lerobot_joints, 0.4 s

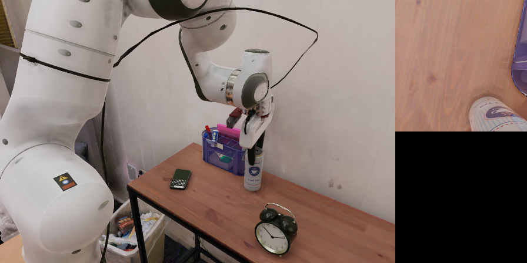R joints -5 24 3 -118 -6 146 -53, 599 -25 123, 0 0 -100, 99 17 0, 55. Camera -120 -385 653, 68 56 -48, 62 -78 -3
{"j1.pos": -4.6, "j2.pos": 23.9, "j3.pos": 2.7, "j4.pos": -118.3, "j5.pos": -5.5, "j6.pos": 146.2, "j7.pos": -53.1, "grip.pos": 63}

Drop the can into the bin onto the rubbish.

{"j1.pos": -4.5, "j2.pos": 23.9, "j3.pos": 2.7, "j4.pos": -118.3, "j5.pos": -5.5, "j6.pos": 146.2, "j7.pos": -53.1, "grip.pos": 57}
